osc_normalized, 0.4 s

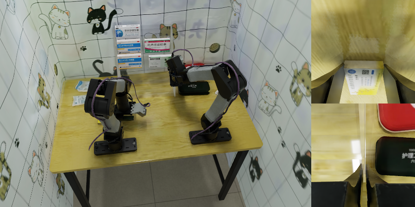R 318 -109 87, 76 -3 -65, -2 -100 1, 4. L 159 203 17, -2 -7 -100, -98 19 1, 61. Camera -692 134 1069, 66 -9 -74, -13 -99 0

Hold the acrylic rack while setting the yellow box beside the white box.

[0.000, 0.000, 0.000, 0.000, 0.000, 0.000, 1.00, 0.096, -0.063, 0.284, -0.086, -0.133, 0.091, -0.25]
